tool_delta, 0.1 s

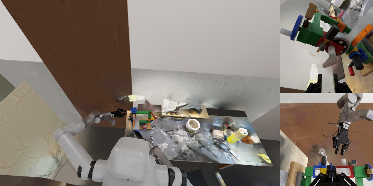R -29 1070 466, -71 1 70, -1 -100 0, 2. L -119 1019 632, 94 18 30, 0 87 -49, 24. Camera 1193, 2 76 65, 100 -2 0

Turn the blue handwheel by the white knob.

R500500500500500500498 L521464501493496485501
